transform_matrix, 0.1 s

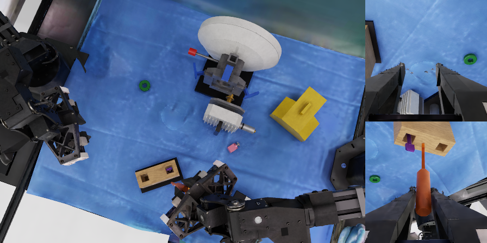R -183 5 232, 10 43 -90, -88 46 12, 13. L -131 253 205, 11 -15 -98, 79 61 0, 29. Camera -185 8 911, 19 6 -98, 31 -95 0
right matrix: -0.460 -0.882 0.104 -0.183 -0.779 0.457 0.430 0.005 -0.426 0.117 -0.897 0.232; gripper: 0.013
left matrix: -0.601 0.793 0.106 -0.131 0.779 0.610 -0.145 0.253 -0.180 -0.005 -0.984 0.205; gripper: 0.029

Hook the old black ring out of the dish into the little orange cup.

right matrix: -0.228 -0.974 -0.001 -0.184 -0.911 0.213 0.353 0.069 -0.343 0.082 -0.936 0.222; gripper: 0.000
left matrix: -0.600 0.793 0.105 -0.131 0.780 0.609 -0.146 0.252 -0.180 -0.006 -0.984 0.205; gripper: 0.030
